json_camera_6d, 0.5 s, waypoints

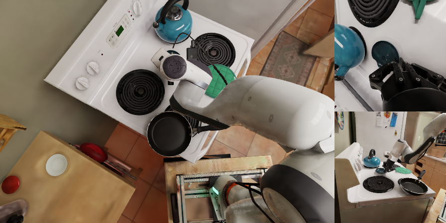R 15 -204 786, -2 -21 98, 1 98 21, 17. Camera 749, 1 -22 -97
{"arm": {"position": [0.015, -0.204, 0.786], "rotation": [1.000, -0.016, 0.019, 0.011, 0.977, 0.211], "gripper": 0.017}}

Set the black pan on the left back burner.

{"arm": {"position": [0.034, -0.166, 0.687], "rotation": [0.999, -0.039, 0.020, 0.037, 0.994, 0.104], "gripper": 0.048}}
